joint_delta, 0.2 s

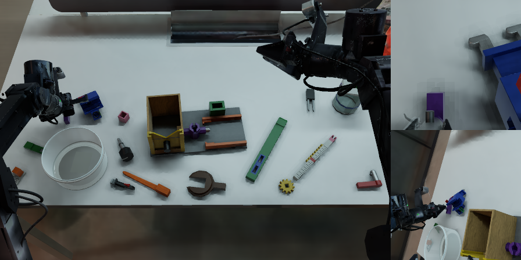R joints 5 110 119 -41 -50 35, 490 -112 333, 44 82 -37, 26 -51 -82, 30. L joints 9 122 96 -34 -3 -7, 516 402 52, 45 13 -88, 31 -95 2, 14. Camera -4 -5 852, 51 4 -86, 6 -100 0

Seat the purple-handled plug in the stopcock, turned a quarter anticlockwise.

L501430523457549444486
